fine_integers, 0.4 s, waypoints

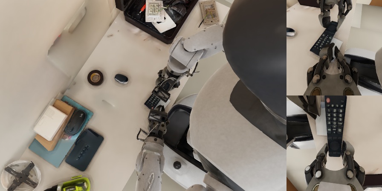R 226 -62 29, 3 37 -93, 100 -8 0, 43. L 187 28 27, 29 -88 -38, -95 -31 0, 0. Camera 202 155 954, 9 -14 -99, -85 -52 0
22555,-6182,2861,-20969,-19389,-4021,4342,18652,2827,2667,17545,-12795,11850,0

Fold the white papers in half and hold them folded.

22708,-4534,2623,-20938,-19365,-4079,0,18618,2818,2663,17543,-12793,11847,0
